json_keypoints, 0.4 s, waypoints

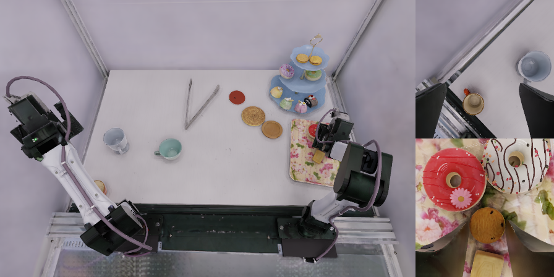R 341 -429 22, 67 -23 -71, -32 -95 0, 41. L 198 497 302, 53 57 -63, 73 -69 -1, 86. Camera -178 14 941, 50 3 -86, 3 -100 -2
{"right": {"points": [260.2, -401.2, 106.4, 350.4, -399.8, 21.6, 330.9, -457.5, 21.8]}, "left": {"points": [134.3, 428.9, 377.4, 236.6, 460.7, 301.7, 159.4, 533.6, 302.4]}}

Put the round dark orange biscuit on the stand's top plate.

{"right": {"points": [258.5, -399.2, 137.6, 343.6, -406.5, 51.2, 332.2, -442.6, 51.3]}, "left": {"points": [134.4, 429.1, 377.3, 236.6, 461.0, 301.4, 159.3, 533.8, 302.2]}}
